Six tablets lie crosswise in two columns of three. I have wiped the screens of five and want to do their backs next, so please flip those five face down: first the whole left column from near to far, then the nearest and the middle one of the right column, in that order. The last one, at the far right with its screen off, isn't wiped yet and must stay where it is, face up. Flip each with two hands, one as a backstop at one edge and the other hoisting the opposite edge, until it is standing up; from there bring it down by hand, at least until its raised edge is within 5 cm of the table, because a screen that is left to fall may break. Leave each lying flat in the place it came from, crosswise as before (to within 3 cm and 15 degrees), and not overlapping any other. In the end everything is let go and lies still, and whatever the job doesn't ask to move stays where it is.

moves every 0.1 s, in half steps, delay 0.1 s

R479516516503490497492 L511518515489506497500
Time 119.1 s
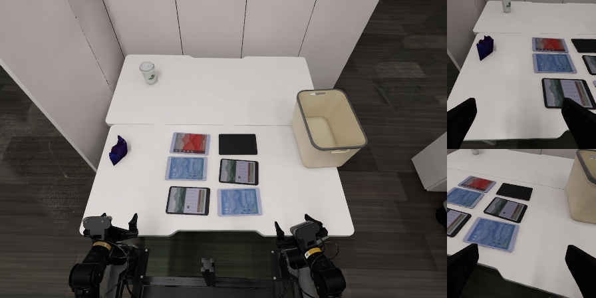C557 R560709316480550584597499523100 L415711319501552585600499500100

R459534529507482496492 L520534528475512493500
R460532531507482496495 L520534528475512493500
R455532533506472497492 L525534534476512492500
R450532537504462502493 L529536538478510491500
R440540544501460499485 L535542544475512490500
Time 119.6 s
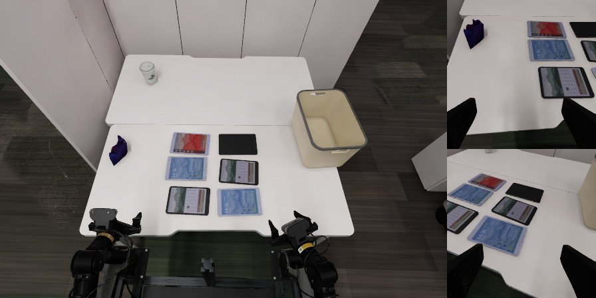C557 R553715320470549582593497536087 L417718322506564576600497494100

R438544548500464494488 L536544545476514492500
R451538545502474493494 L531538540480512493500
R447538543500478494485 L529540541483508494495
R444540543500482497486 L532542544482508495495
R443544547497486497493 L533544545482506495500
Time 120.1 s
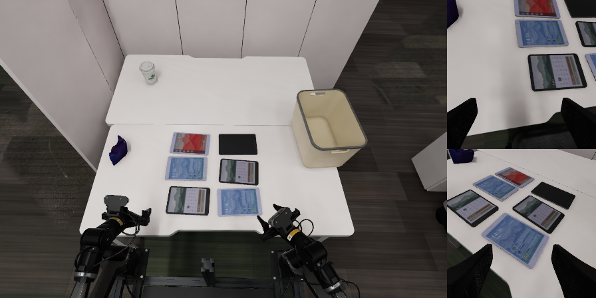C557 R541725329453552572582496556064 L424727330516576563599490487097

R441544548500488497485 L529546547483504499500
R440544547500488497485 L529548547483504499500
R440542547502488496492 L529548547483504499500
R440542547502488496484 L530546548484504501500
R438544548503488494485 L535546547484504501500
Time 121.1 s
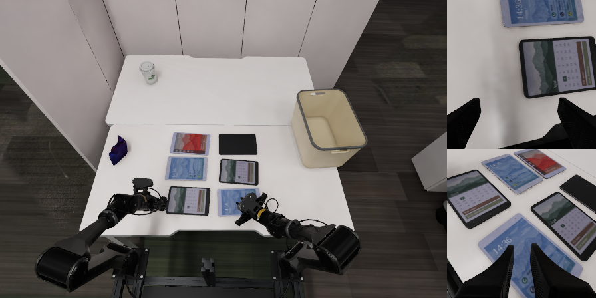C557 R518747346447560560570490571018 L434748345516591537598489485090

R433540548510476496491 L537540553486502502500
R440538544509478498500 L533536548487500501500
R443538544510478499500 L532538547484500501500
R441538546510474499500 L535540547482500501500
R455528536510480499500 L528532537486500499500
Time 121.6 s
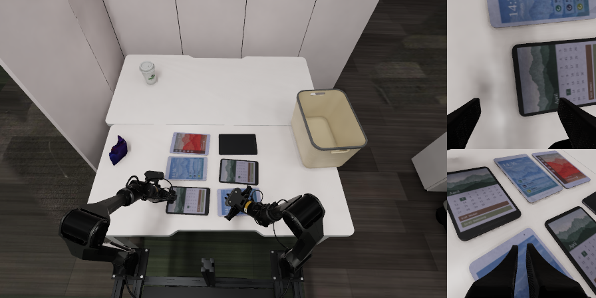C557 R506756355440560553558486580008 L440757354514596526598490485090

R457526533508478500500 L526530528483502499500
R461526528508478500500 L523530522480502502500
R468520524507482502500 L520524519483502502500
R472518520501484504500 L518520516483502502500
R475516520498484507500 L516518512483502499500
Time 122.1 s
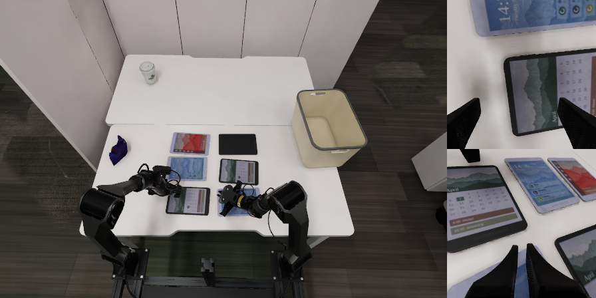C557 R498762360434559547546483587008 L444763360513598515598489485090

R478512517497488508500 L514514509484502501500
R482510513492488510500 L512514508484502501500
R484508512490488509500 L510512508487502501500
R485508511488486511500 L510512508487502501500
R487506506491488508500 L507508505490502501500
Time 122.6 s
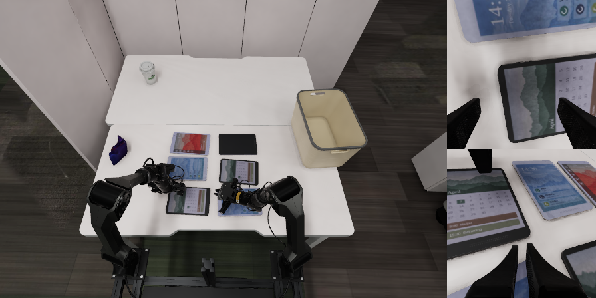C557 R494765363427557538539488591008 L446766362512599507598489485090

R488508505488486511500 L507508505489502499500
R487508506487484512500 L508508506487502501500
R488506508485484513500 L508510506486502502500
R491504502490488509500 L506506503490500501500
R496500501493494507500 L503504500
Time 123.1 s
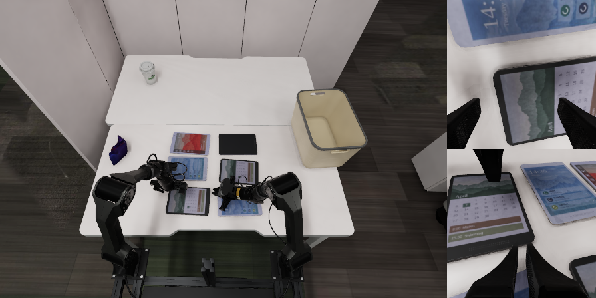C557 R492767364421555526530498595008 L447768363511599500598489484090

hold
hold
hold
R498498504
hold
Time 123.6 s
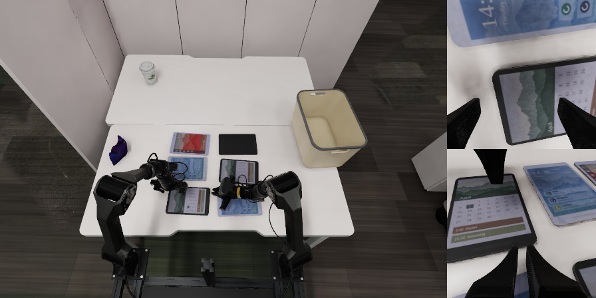C557 R491767364420555524529501596008 L447768363511599498598489484090

hold
hold
hold
hold
R499508501 L507506507
R497516500500498500500 L512514516
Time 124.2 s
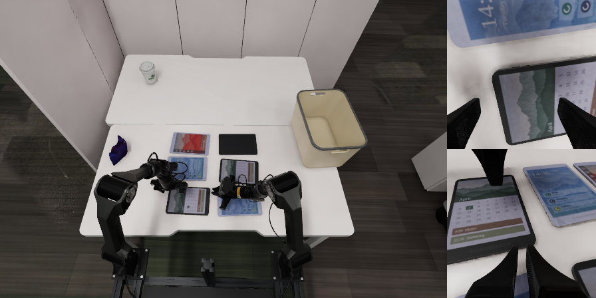C557 R491767365419554523529502596008 L447768363511599498598489484090

R497522500 L512516513
R497524500 L508516506
R497520503 L508514503
R497516503501498499500 L510512502
R496514504 L513512502
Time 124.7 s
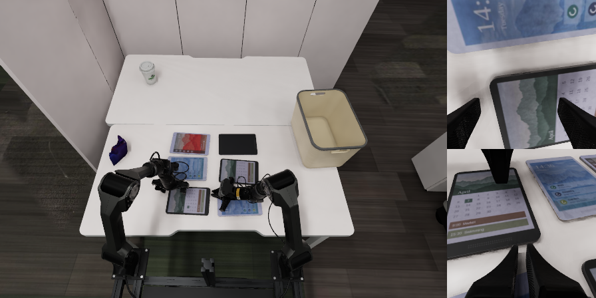C557 R491772364419554521527503596008 L448771364510599495598489485090

R496512504 L514510503
R496514501 L514508503
R496514498 L514508503
R494516497 L513506505
R493518495 L513506505
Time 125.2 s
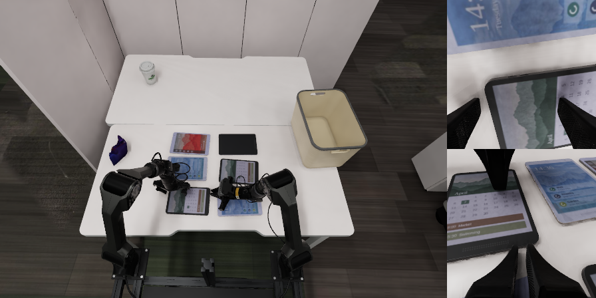C557 R490772365418553522527503596008 L449772364510599495598489486090

R492522494497500494500 L514506503
R492524491497500494500 L514508503
R491524484496498493500 L527508505506502497500
R491524478496496493500 L538508506507504496500
R487520471497492494500 L552502509510506493500
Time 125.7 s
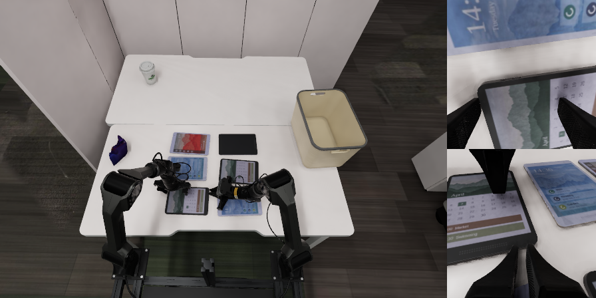C557 R488772366417552522528502596008 L450772364510599496598489487090

R479518465499488496500 L567498512513508491500
R479520465499488496500 L566488516519508491500
R479520465497488494500 L566476519526510490500
R480520467497490494500 L564468517533512489500
R480520467497490494500 L564460517540514488500
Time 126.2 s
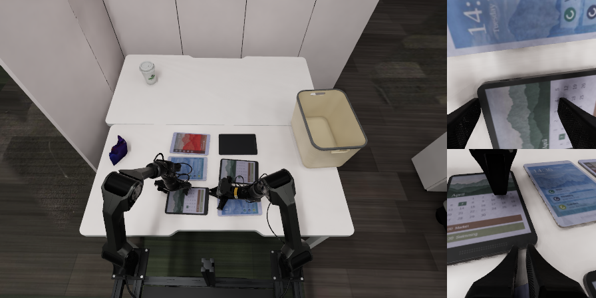C557 R488772366417552523528502596008 L450773364509600498599491486091

R480520467497488494500 L566452516550516484500
R480520467497488494500 L566446516556516481500
R480520467497490494500 L566446516560520480500
R480520467499490496500 L563448516563522480500
R479520465497488494500 L563450516563524480500
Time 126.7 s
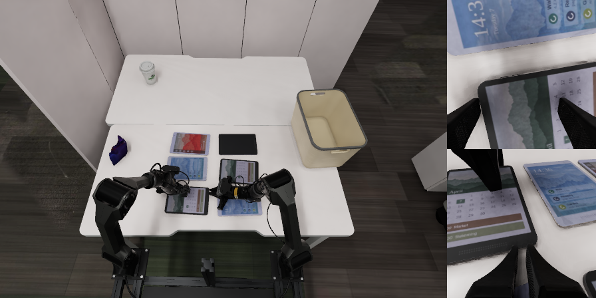C557 R488772366417552522528502596008 L450770364512597520598492481091

R479520465497488494500 L566450516563526483500
R479520465497490494500 L564456514564526484504
R479520465497490494500 L566460513566526486500
R479520465497488494500 L569458510567530487500
R479520465497488494500 L573454509567532487500
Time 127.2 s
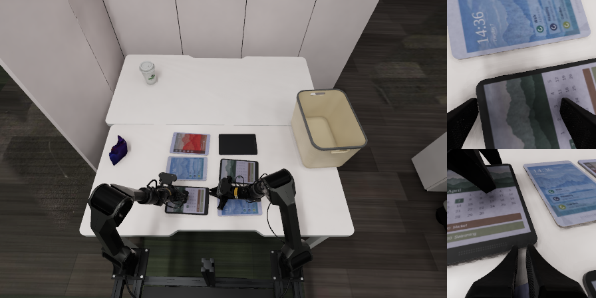C557 R488772366417552523528502596008 L450770363519586547597492476096

R479520465497490494500 L575450510560536486500
R479520465497490494500 L577446511556536484500
R479520465497490494500 L572440513538530479494
R480522467497490494500 L567438514524524476494
R482522465497490494500 L557440518510514469485
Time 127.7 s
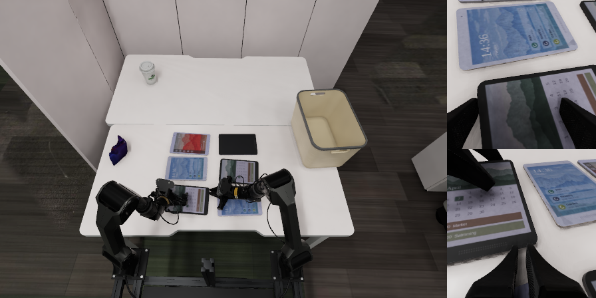C557 R488772366417552523528502596008 L450767365524572565596490475093

R482524465497490494500 L551436524504508463487
R485524465496490493500 L551438521505510458487
R486526467496490493500 L554438521506516454492
R490528468498492491500 L552446512505524455493
R493528471496492490500 L551450505505530455500
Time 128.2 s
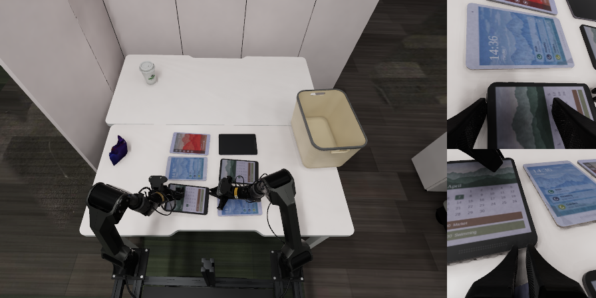C557 R488772366417551523528502596008 L449765367533571562594470485076

R497528473496494490500 L545454499506532456495
R498528474496494490500 L543458496505532458500
R500528476496496490500 L543462493506528465500
R501528477496496490500 L540464493507526469500
R505528479496496490500 L536468492507522472500
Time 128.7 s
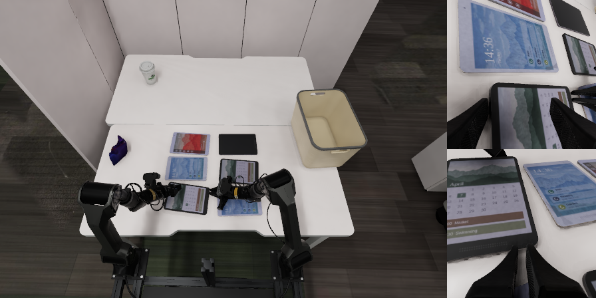C557 R488772366417551523528502596008 L448762368550566556585451482072

R507528480496496490500 L531468493507520472500
R508528482496498490500 L527470491506520471500
R509528483496498490500 L529472493505518476500
R509528483496498490500 L531472493508516482500
R508528482496498490500 L531474493509514486500
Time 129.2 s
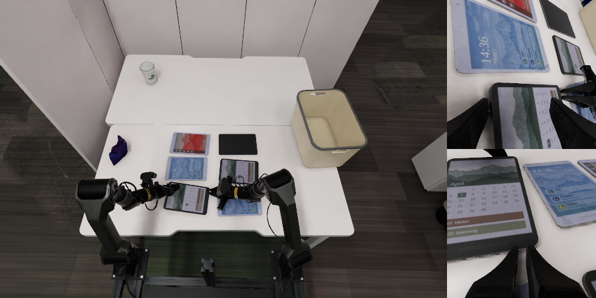C557 R488772366417551523528502596008 L447761368560560553578441479071

R508528482496498490500 L531476493508512488500
R508528482496498490500 L531476493509512489500
R508528482496498490500 L531476493509512489500
R508528482496498490500 L531478493508512490500
R508528482496498490500 L530478491508512490500
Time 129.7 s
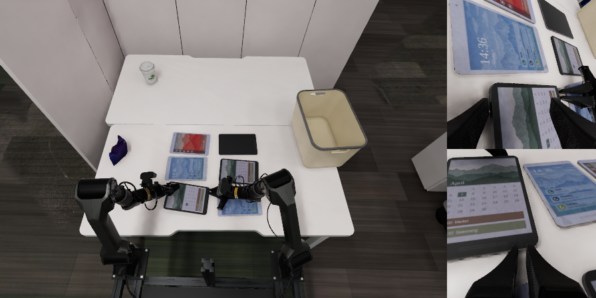C557 R488772366417551523528502596008 L447761368560559553577441478071

R508528482496498490500 L530478491508510490500
R508526482495498491500 L526470493498514477500
R509524483495498491500 L522462494489516464500
R509522486495500491500 L523452495482518454500
R510520488496500493500 L524448491480518451500
R509518486498500491500 L533444489482516457493
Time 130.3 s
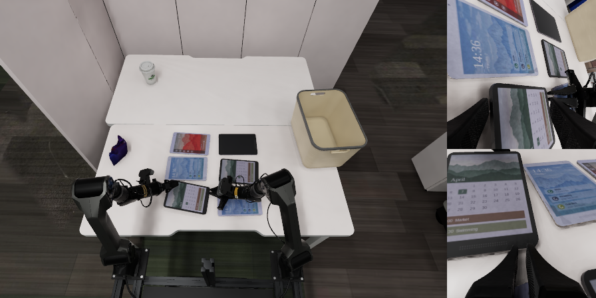C557 R488772366417551523528502596008 L447757370570553548567429480071

R509518486498500491500 L542440483483516461493
R506518486496498493500 L556432478484516468493
R506516486496498493500 L566426477486516472500
R506514486496498493500 L570422479491514478494
R506514489498498491500 L570422485492512480495
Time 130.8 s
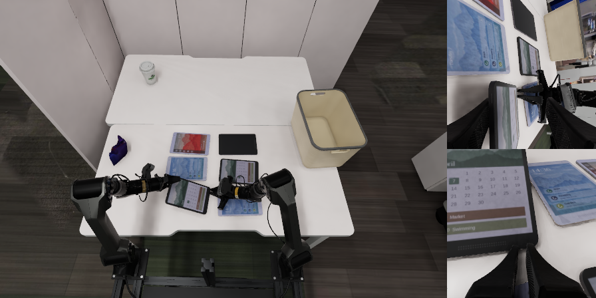C557 R489772367417551523528502596008 L455747369582543538550415486061

R506514489498498491500 L570426490494508481494
R506512489499500493500 L570428493492508480500
R506512489497500494500 L570434493492506480494
R506512489499500493500 L568438497492504480495
R506512489496500493500 L564446499494504481495
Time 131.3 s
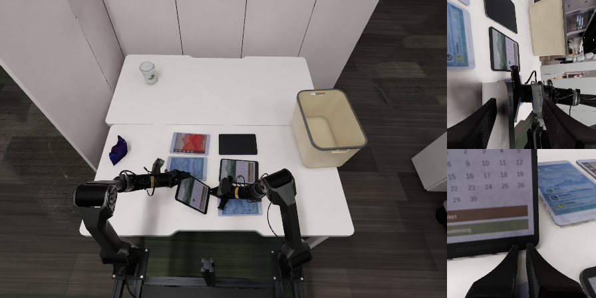C557 R489772367417552523528502596008 L468736368588537530541409490052

R506510489497500494500 L559454500495504483500
R506510489497500494500 L551462499495502486500
R505508490 L544468501496500487500
R503508492 L531474501498500489500
R503508494 L520478504499498490500
